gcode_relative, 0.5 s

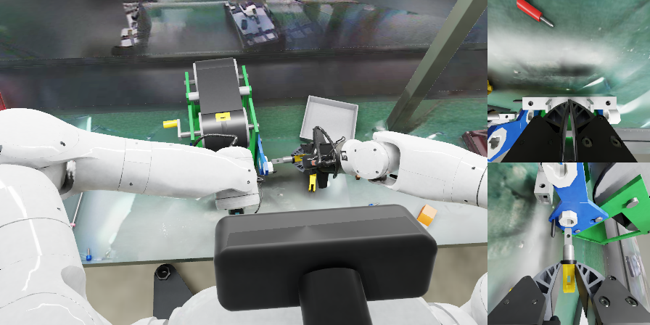R 473 -125 85, 44 55 -71, 82 8 57, 16. L 396 60 104, 42 4 -91, -10 100 0, 6. Camera 11 48 872, 50 -3 -87, -5 -100 0

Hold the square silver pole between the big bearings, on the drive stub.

T1 G91 G1 X0.0 Y0.0 Z0.0 A0.0 B0.0 C0.0 S0.0
T2 G91 G1 X17.0 Y1.3 Z0.1 A0.0 B0.0 C0.0 S0.0
